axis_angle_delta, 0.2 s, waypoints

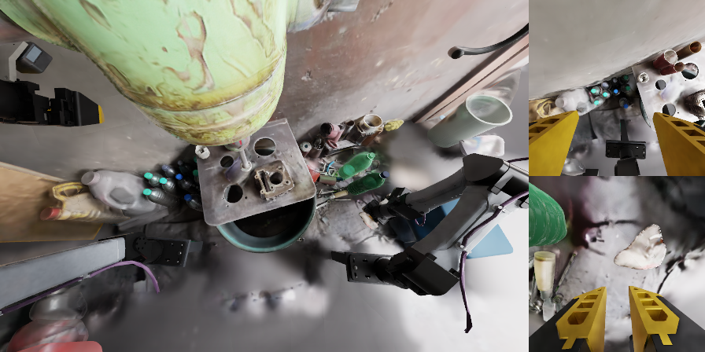R 217 -518 -258, 7 -6 -100, -76 -64 -1, 24. L 279 412 318, 48 2 -88, 2 -100 -1, 93. Camera 69 -11 551, 37 5 -93, 7 -100 -3

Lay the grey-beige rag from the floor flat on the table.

right position: -0.9 0.4 -0.4; rotation: 0.49 0.83 -0.26 1.9; gripper: 2.4
